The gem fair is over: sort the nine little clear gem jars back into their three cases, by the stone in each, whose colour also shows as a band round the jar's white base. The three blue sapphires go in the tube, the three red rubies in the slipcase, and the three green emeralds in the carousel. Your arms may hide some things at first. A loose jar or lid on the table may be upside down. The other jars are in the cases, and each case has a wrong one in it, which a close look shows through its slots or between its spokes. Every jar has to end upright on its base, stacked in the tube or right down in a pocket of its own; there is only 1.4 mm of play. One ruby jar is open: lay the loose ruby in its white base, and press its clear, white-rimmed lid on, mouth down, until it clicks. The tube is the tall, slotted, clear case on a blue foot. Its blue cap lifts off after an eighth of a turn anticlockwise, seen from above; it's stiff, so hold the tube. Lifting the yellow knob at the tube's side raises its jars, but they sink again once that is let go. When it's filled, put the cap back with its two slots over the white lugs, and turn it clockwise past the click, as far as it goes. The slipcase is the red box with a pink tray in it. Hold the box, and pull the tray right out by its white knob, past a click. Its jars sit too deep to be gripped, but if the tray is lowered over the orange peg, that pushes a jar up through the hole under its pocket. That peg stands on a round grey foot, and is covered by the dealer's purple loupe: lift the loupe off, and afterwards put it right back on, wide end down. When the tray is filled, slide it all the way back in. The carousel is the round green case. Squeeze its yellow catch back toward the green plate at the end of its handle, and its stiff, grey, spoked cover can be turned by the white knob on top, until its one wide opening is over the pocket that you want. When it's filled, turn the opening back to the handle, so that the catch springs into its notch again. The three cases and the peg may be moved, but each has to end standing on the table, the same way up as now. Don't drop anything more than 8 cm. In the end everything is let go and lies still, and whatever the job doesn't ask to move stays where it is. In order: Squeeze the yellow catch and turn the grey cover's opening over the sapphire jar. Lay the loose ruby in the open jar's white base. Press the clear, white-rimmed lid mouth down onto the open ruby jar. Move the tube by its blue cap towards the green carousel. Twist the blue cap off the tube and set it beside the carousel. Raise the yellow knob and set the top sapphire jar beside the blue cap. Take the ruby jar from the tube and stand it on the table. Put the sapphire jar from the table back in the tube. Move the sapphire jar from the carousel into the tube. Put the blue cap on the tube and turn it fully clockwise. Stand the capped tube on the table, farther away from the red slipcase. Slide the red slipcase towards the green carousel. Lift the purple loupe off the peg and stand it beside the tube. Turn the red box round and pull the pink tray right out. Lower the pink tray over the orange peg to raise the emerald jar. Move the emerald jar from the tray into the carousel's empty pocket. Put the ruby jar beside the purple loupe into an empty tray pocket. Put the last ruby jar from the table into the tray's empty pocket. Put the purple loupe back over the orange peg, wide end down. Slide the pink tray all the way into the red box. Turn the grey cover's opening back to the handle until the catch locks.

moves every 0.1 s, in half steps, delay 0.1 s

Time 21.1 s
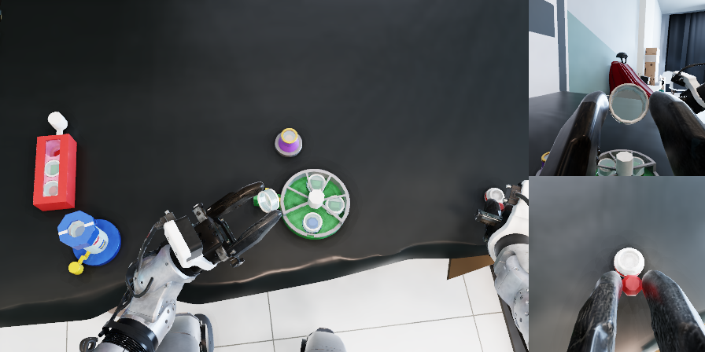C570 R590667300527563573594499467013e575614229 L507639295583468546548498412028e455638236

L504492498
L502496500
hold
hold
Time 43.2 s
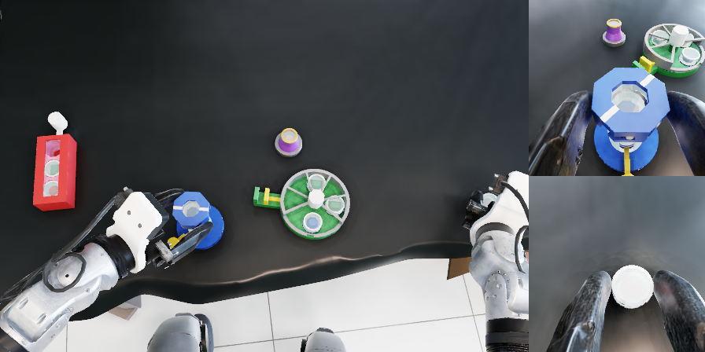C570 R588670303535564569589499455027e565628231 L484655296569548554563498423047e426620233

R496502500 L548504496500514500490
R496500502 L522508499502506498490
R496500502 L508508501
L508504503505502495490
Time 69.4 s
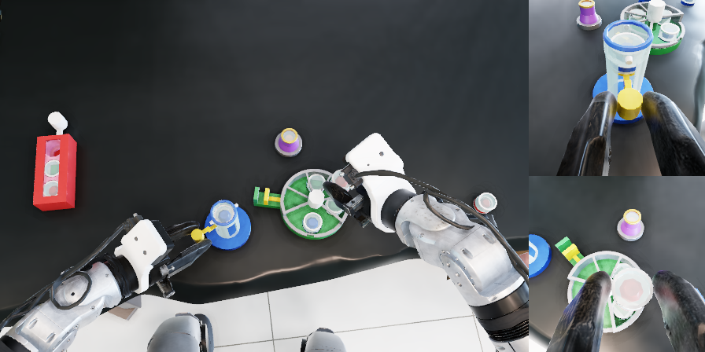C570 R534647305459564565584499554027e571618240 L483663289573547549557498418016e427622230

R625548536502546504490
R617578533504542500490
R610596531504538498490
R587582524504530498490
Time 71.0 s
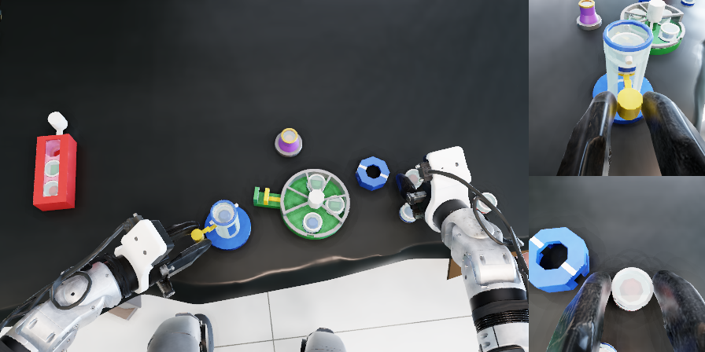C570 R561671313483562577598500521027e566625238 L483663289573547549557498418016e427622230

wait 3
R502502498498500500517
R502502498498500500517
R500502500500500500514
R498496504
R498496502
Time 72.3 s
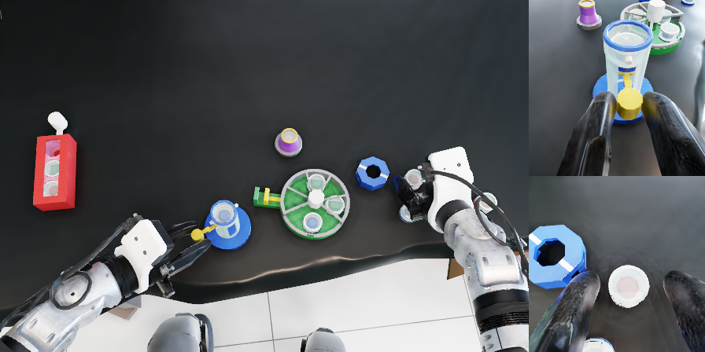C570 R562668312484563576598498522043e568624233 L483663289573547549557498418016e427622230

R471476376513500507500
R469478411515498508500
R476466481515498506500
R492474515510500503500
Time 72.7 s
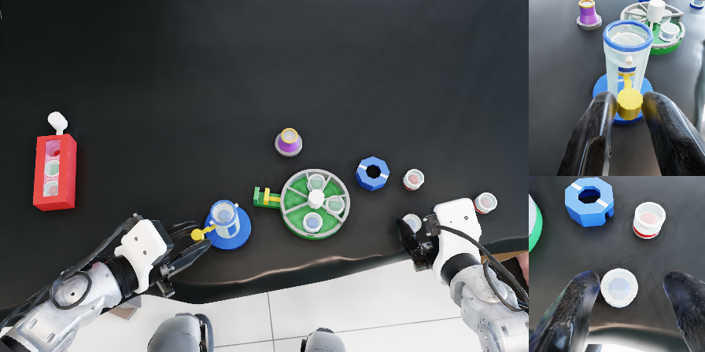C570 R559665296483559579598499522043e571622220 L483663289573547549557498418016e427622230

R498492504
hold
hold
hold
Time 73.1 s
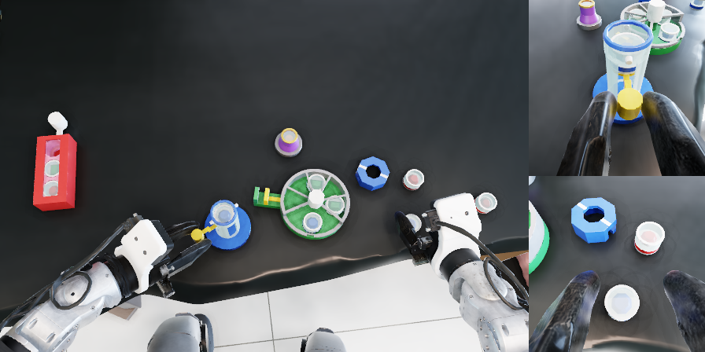C570 R559665296482558580598499522043e571622220 L483663289573547549557498418016e427622230

hold
hold
hold
R495514491
R490526481500502500500
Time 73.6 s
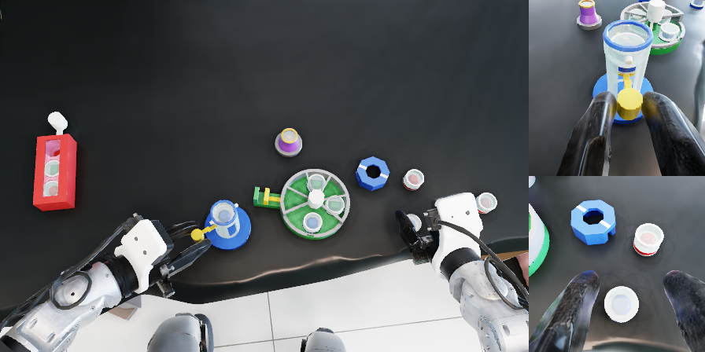C570 R559665296483558580598500521043e571622220 L483663289573547549557498418016e427622230

R492530485
R497526494
R500524500
R498526500
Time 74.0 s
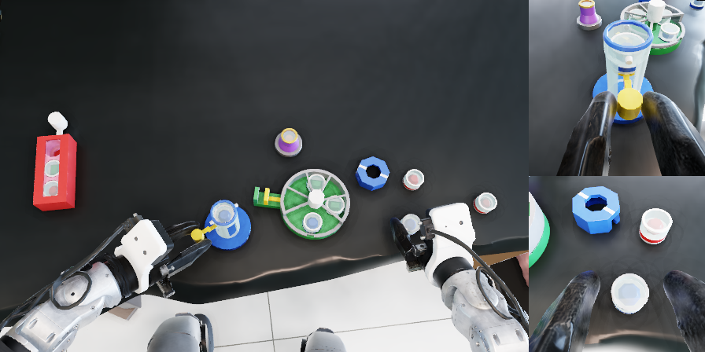C570 R558669295484557581598500519043e570624219 L483663289573547549557498418016e427622230

R498518500
R500512498
R498506498500498500460
R498504498500498500460
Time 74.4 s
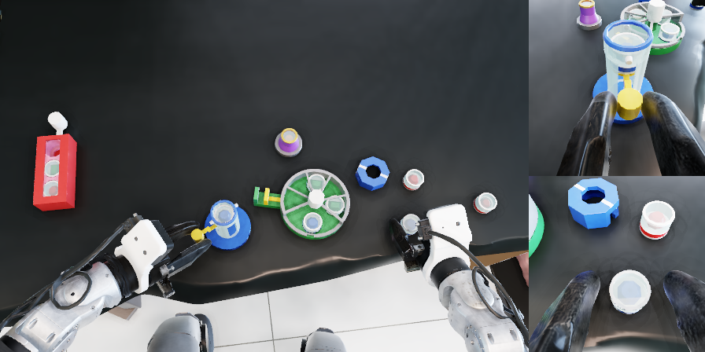C570 R558670295484557581598500519036e569625219 L483663289573547549557498418016e427622230

R498506498498498498472
R498506496498498498474
R498506496498498498474
R500504496498498500474
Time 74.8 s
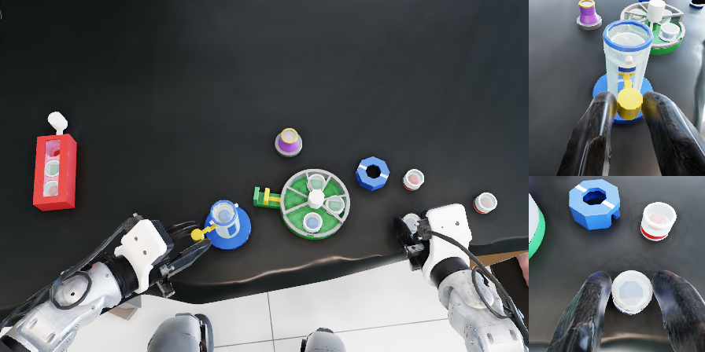C570 R557670295483557581598500520027e569625219 L483663289573547549557498418016e427622230

R500486496
R500468498
R447454498498476498490
R395446500498452496490
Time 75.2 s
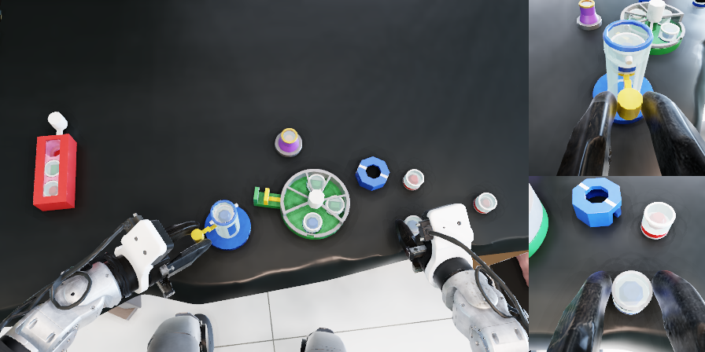C570 R557668294482559579597499523027e570623220 L483663289573547549557498418016e427622230

R359450496493434495490
R352456489489428495490
R353460483487428493490
R359464480487428491490
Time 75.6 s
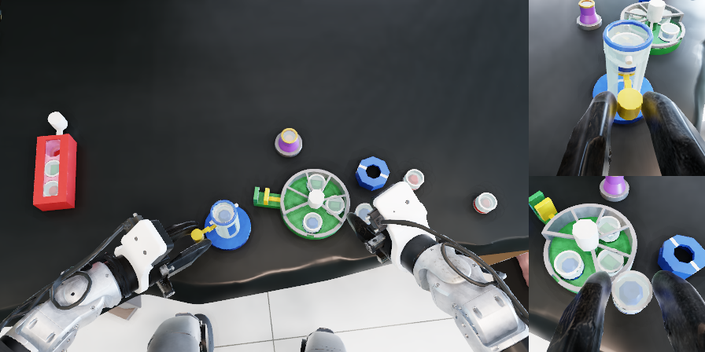C570 R531656295452561563578497563027e571620231 L483663289573547549557498418016e427622230

R360466478489430489490
R362468478487430489490
R364468478487430489490
R371470483486430487490
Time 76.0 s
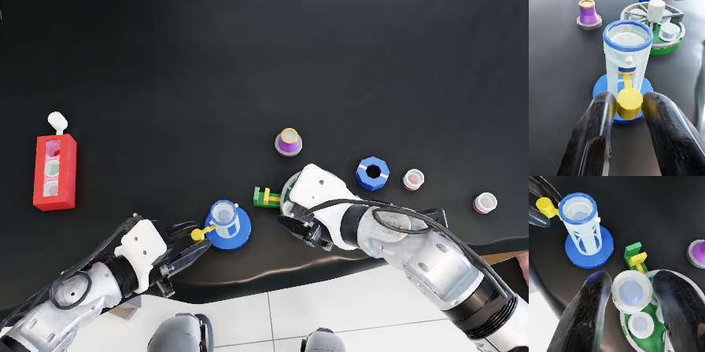C570 R505648293432566533542498591027e566617248 L483663289573547549557498418016e427622230

R426488489491458491490
R477504495495484493490
R502506500
R498496504
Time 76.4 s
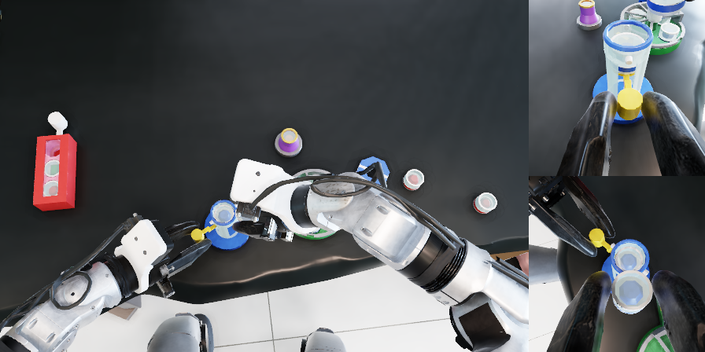C570 R496647291431570516524501597027e559614258 L483663289573547549557498418016e427622230

R499492506
R496490504
R496492504
R496492504
R498494504
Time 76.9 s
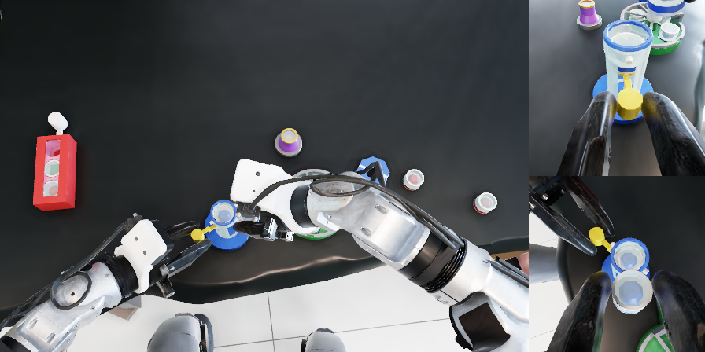C570 R496647292431570517524500597027e559614258 L483663289573547549557498418016e427622230

R498496502
hold
hold
R484502504
R469504508
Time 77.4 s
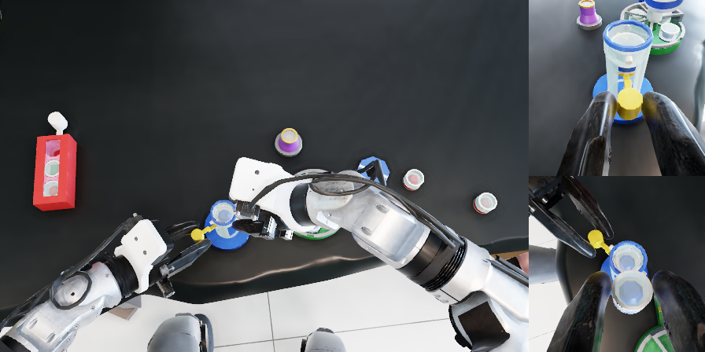C570 R495646292431570517524500597027e558615259 L483663289573547549557498418016e427622230

R463508510500502500490
R471512511
R481512508
R493512507
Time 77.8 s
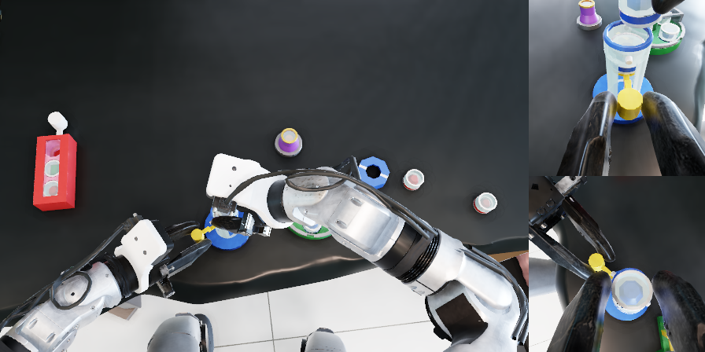C570 R489646293429569517523500597027e554615261 L483663289573547549557498418016e427622230

R500514504
R500514502
R498514498
R496514498
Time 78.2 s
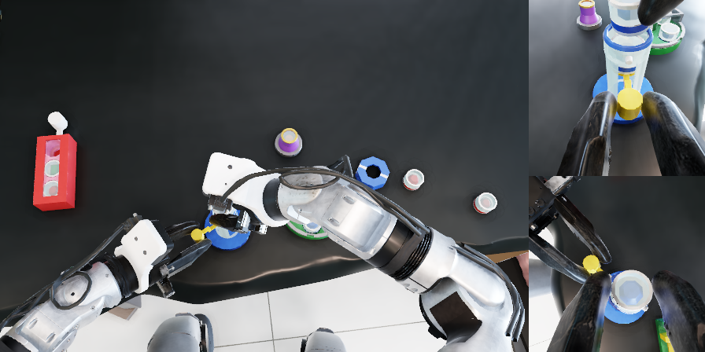C570 R488648294430570518524500597027e552616262 L483663289573547549557498418016e427622230

R496510498
R494508499
R494506499
R496504498501500510490
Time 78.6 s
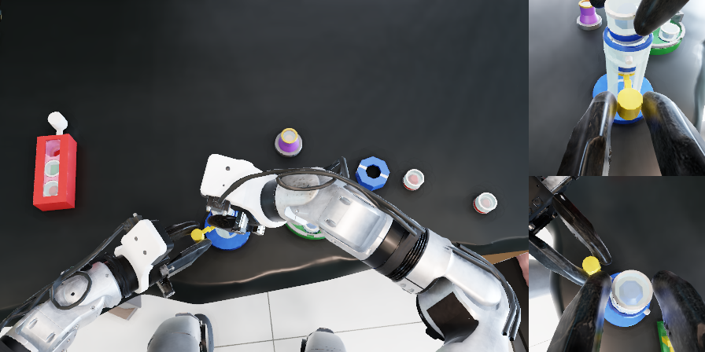C570 R487649294430570517524500597027e552617261 L483663289573547549557498418016e427622230

R502504498504500520490
R502500498507498527490
R502494500509498529490
R500498500508498519490
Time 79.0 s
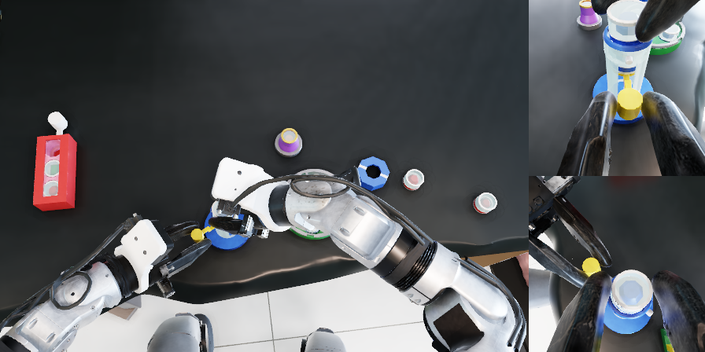C570 R488650294422559520525501597027e554620258 L483663289573547550557498418016e427622230

R500502502505498509490
R500504502
R500504500
R500504500
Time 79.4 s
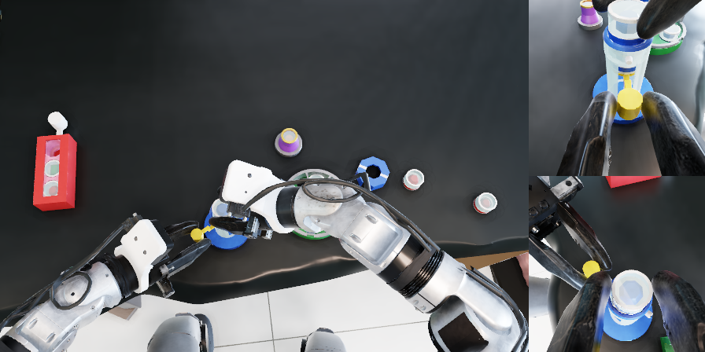C570 R488650294419555520524500597027e556621256 L483663290573547550557498418016e427622230

R500504498
R500506498
R500504498
hold
hold
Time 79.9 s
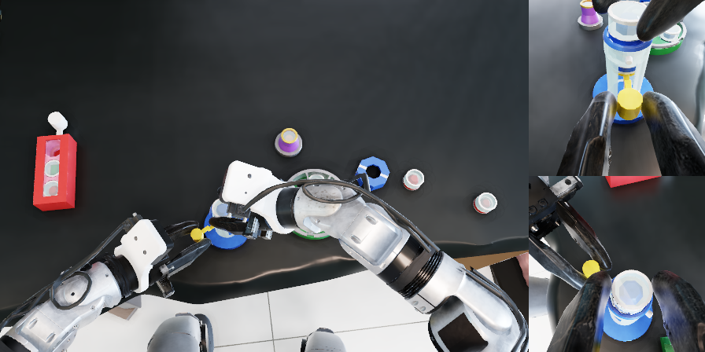C570 R488650294419555520524500597027e555621256 L483663290573547550557498418016e427622230

hold
hold
hold
R500500500500500500518
R500500500498500500518
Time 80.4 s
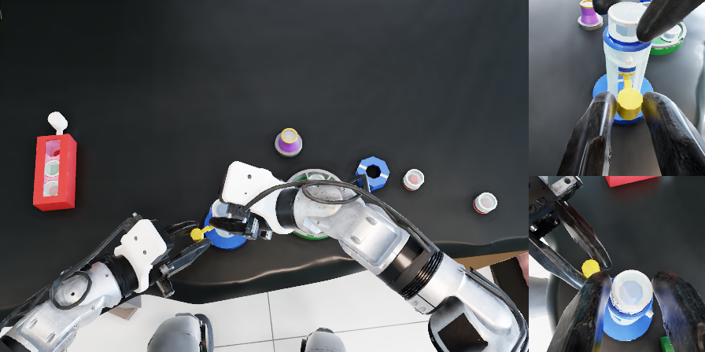C570 R488650294419555520524500597029e556621256 L483663290573547550557498418016e427622230

R500500498498500500514
hold
hold
hold
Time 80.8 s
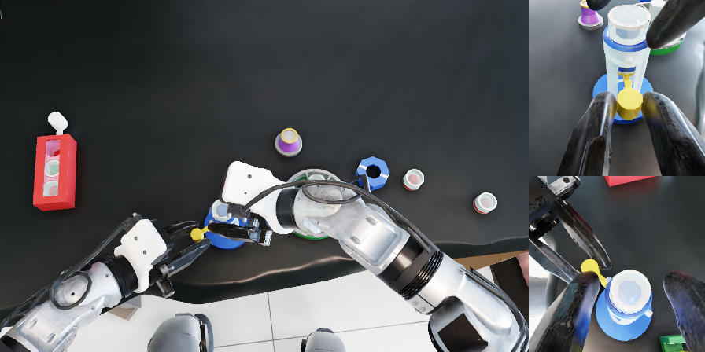C570 R489650294419556520524500597043e556621256 L483663290573547550557498418016e428622230

hold
R504476500 L500522500
R510452499 L500544500
R528470497500526502500 L500536500
R542502495500552502500 L500516500
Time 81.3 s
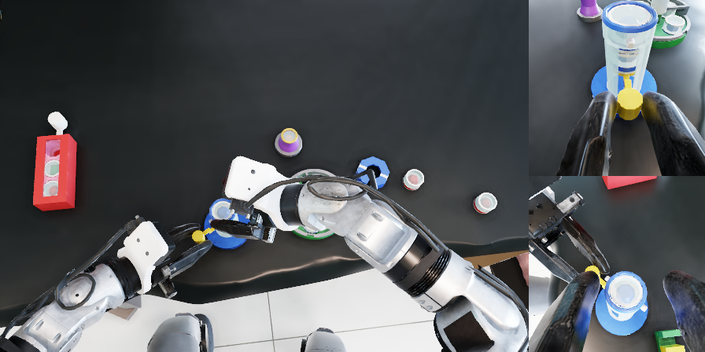C570 R491646294421556524529499596043e557622253 L483668290573546550558497418016e429624230

R554524496500568502500
R556522499502572500500
R559524503504572500500
R561524501504572500500
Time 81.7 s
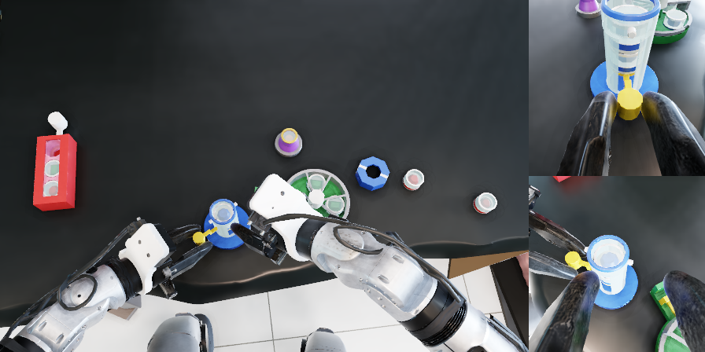C570 R499651293436556552563501578043e559628243 L483668290573546550557497418016e430625231

R561526501504572500500
R560526499504572500500
R563528501504572498500
R564528500504574498500
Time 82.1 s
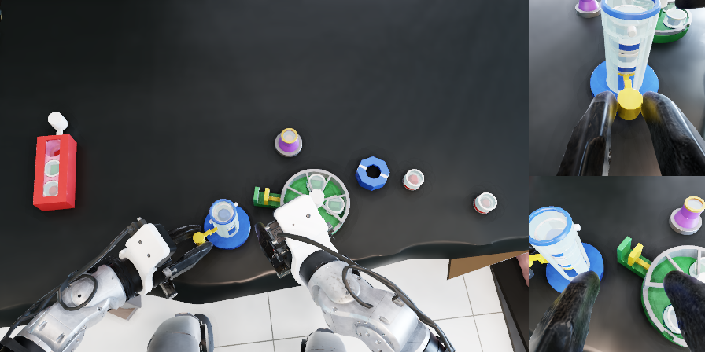C570 R510658293469557577593501537043e553636229 L483668290573547550557498418016e430625231

R564530498504574498500
R564534495502572498500
R542522495502546498500
R518510496502520498500
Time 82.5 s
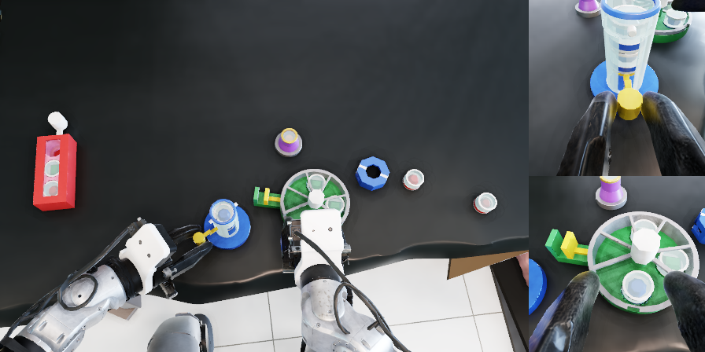C570 R520663293504556583600501495043e546640222 L483668290573547550557498418016e430625231

R500504496
R493504493
R491504493
R491504491
